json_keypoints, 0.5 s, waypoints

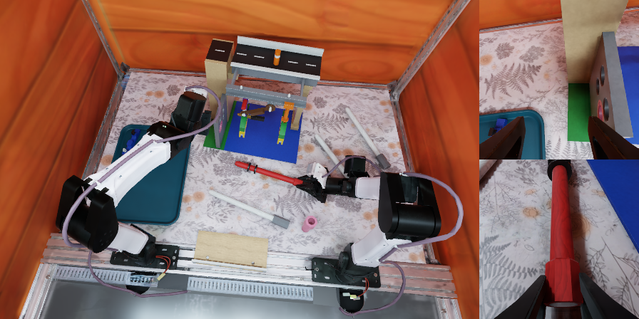R 276 -170 27, 23 85 -48, 97 -25 2, 25. L 405 182 203, 79 -1 -61, -8 -99 -9, 50. Camera -135 19 940, 47 2 -88, 8 -100 2
{"right": {"points": [248.4, -272.0, 84.7, 254.1, -164.7, 26.9, 297.6, -175.9, 27.7]}, "left": {"points": [310.1, 182.7, 276.4, 402.2, 147.3, 199.8, 407.9, 216.3, 206.3]}}

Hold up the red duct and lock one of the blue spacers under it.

{"right": {"points": [249.3, -271.3, 151.3, 265.7, -166.2, 94.8, 285.1, -171.1, 94.8]}, "left": {"points": [247.2, 273.1, 193.0, 343.3, 229.0, 126.1, 352.0, 299.0, 129.8]}}
